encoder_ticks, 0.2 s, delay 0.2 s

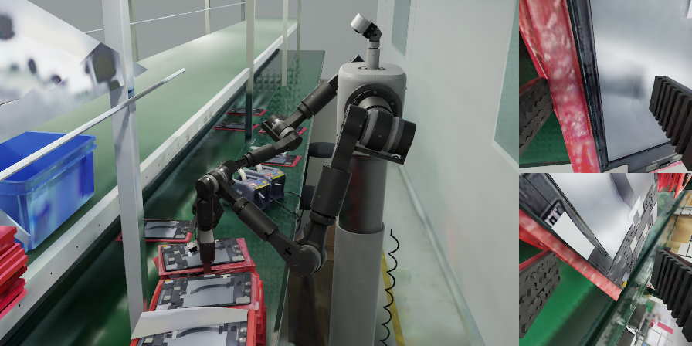R joints -43 109 37 -36 60 35 -134, 564 246 136, 28 75 -60, 19 57 80, 63. L joints -105 -78 107 -111 -30 111 -47, 491 391 122, 8 -25 -97, 30 -92 26, 65. Camera 125 1767 930, 13 -93 -34, -99 -14 0
1557,3293,2470,1633,2725,2451,528,63,855,1158,3270,783,1706,3309,1511,65

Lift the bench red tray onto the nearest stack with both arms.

1553,3297,2474,1639,2729,2447,522,60,860,1145,3262,786,1719,3307,1528,61
